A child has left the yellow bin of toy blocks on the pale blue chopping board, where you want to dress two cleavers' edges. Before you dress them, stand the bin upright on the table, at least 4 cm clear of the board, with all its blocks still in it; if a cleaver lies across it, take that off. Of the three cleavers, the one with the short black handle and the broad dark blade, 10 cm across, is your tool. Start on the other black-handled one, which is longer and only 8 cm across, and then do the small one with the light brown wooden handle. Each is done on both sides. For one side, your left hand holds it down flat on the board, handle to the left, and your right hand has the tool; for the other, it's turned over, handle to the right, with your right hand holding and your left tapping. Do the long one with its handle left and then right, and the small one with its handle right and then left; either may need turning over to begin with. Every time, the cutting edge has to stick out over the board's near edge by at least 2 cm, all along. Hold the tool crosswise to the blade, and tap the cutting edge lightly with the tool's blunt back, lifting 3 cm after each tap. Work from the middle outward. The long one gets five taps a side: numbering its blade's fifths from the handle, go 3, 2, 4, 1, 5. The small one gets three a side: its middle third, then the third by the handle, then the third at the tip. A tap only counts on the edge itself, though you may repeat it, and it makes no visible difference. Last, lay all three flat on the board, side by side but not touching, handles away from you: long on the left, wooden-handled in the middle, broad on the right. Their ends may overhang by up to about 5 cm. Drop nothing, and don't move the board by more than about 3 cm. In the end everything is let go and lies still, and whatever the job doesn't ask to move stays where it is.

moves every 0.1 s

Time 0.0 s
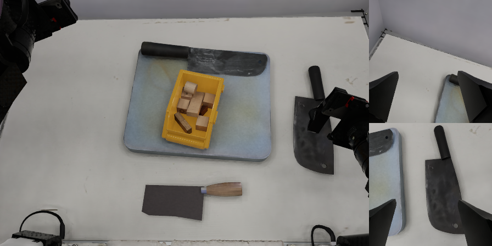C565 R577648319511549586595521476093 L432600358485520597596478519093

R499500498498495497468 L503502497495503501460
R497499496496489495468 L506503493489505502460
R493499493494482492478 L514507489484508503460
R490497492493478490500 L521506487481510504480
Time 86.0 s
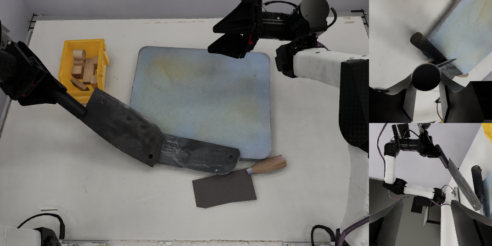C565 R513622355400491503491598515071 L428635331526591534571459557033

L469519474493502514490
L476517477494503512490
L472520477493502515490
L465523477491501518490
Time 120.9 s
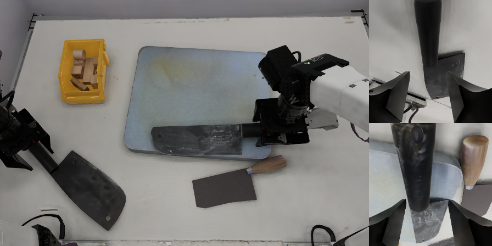C565 R542669321505600506503505400063 L406673308500600499572501570058

R489500513510500507500 L501519501497500503500
R489502513510500508500 L499522502497499504500
R491506509508500507500 L498521505499499505500
R491506508507500506500 L497518506500498505500
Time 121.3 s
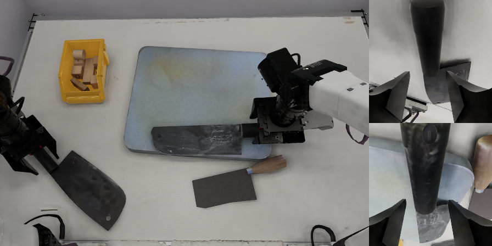C565 R541671324502599511502511401063 L407679307499600495572504569058

R493505506505500505500 L496514506501498504500
R494506504504500505500 L496511506502498504500
R494507502503500504500 L497509505502499503500
R495510501502500504500 L497508503501499503500
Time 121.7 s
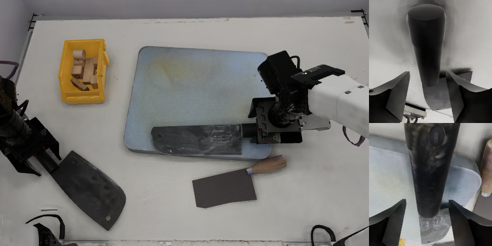C565 R540673325501599514502514401063 L407683307498600495572505570058

R496510500501500503500 L497507504
R496510501501500503500 L497507503
R496512500 L498507502
R496511499 L498505502
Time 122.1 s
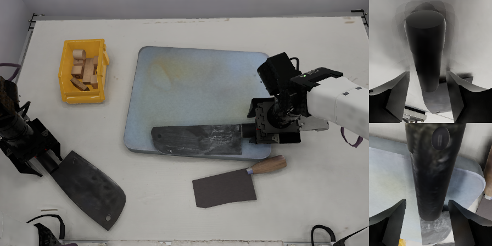C565 R540675326500599516502516401063 L407685307498600495572505570058

R497509498 L498503502
R497507498 L498501503
R497506498 L498501502
R497506497 L498500502
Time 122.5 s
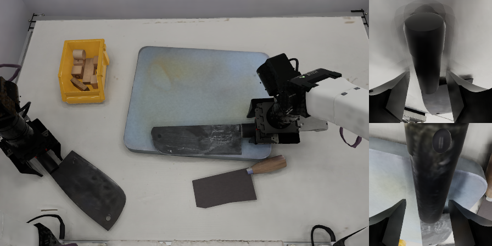C565 R540675326500599516501516401063 L407686308497600495572505570058

R497506497 L498500502
R498505497
R498503499
R498501500
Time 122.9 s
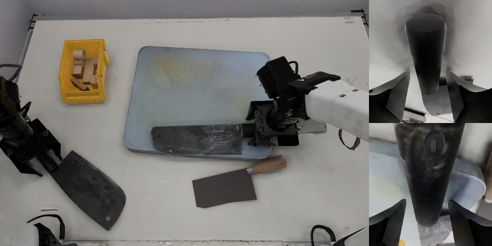C565 R539677325498599515501515401063 L406686308496600495571506570058

hold
hold
hold
hold
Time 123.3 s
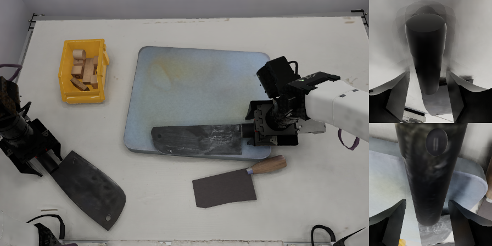C565 R539677326498599516501516401063 L406686308496600495571506570058

R501500499500500500460 L499500501501500501460
R501500499500500500460 L499500501501500501460
R501500500500500500460 L499500501500500501460
R500499501500500500462 L499500500500500500470
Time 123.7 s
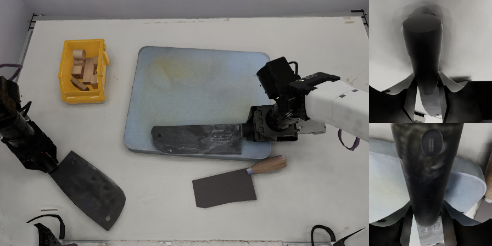C565 R539677325498599515501515401039 L406686308496600496571506570031

R500499501500500500462 L499500500500500500470
R500499501500500500462 L499500500500500500469
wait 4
R500485500 L499480500
R500470500 L499460500
R502458497498500499490 L499436500
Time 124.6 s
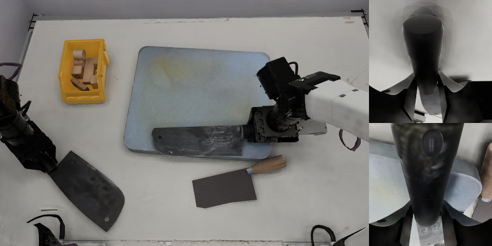C565 R539677324498599513501513401039 L406685308495600495571507570031

R503446496497500500490 L500416501
R500449504 L502429499
R501456503503500503490 L505437492
R503464497501500503490 L508447485496500497490
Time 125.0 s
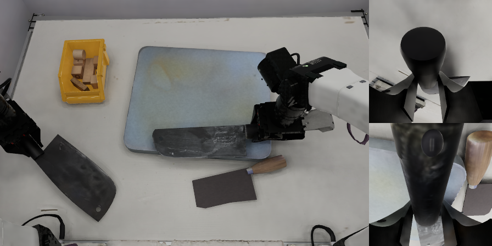C565 R541671321502600504502504400039 L404666312493600499571506570031

R506466493499500502490 L509443484495500496490
R504466498 L507450489498500497490
R503469497501500503490 L514452494502503495490
R504474495499500504490 L523456495504505491490
